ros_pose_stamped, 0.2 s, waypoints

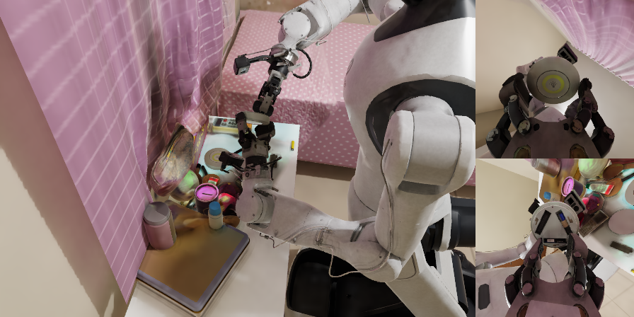R 330 -76 272, 18 79 -58, 25 -61 -75, 46. L 350 -54 262, 27 -82 50, 54 56 63, 94. Camera 174 754 936, 19 -68 -71, -97 -26 -1
right_pose: {position: {x: 0.3300, y: -0.0760, z: 0.2717}, orientation: {x: -0.886, y: -0.074, z: -0.140, w: 0.435}}
right_gripper: {position: 0.0465}
left_pose: {position: {x: 0.3498, y: -0.0538, z: 0.2617}, orientation: {x: 0.428, y: 0.256, z: -0.190, w: 0.846}}
left_gripper: {position: 0.0942}

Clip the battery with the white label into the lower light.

right_pose: {position: {x: 0.3365, y: -0.1035, z: 0.2898}, orientation: {x: -0.890, y: -0.108, z: -0.151, w: 0.417}}
right_gripper: {position: 0.0474}
left_pose: {position: {x: 0.3510, y: -0.0529, z: 0.2612}, orientation: {x: 0.427, y: 0.257, z: -0.189, w: 0.846}}
left_gripper: {position: 0.0595}
